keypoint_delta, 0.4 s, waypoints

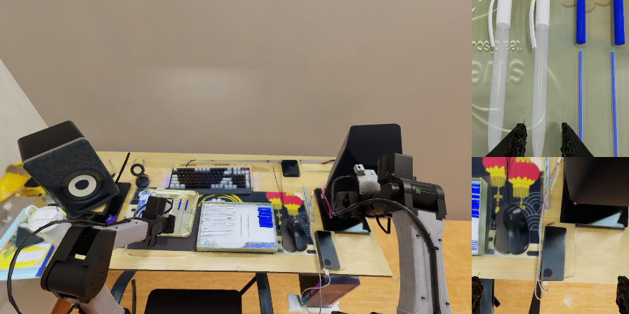R 357 570 369, 1 88 47, 100 -2 2, 94. L -256 865 474, 3 84 55, 100 0 -5, 27. Camera 886, 2 71 70, 100 -3 0

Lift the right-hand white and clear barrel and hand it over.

L498508507494498504510498504
